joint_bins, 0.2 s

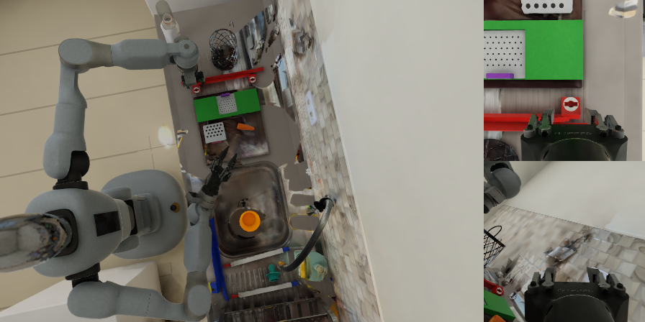R joints 8 70 -87 94 26 15 59, 540 171 208, 61 70 37, 43 -69 58, 53. L joints -54 -15 107 -80 -16 2 76, 443 508 31, 1 -10 -100, -100 0 -1, 52. Camera 537 16 1456, 3 9 -100, 98 -19 1

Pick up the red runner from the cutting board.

128 128 128 128 128 128 128 130 129 128 128 128 128 128 126 130
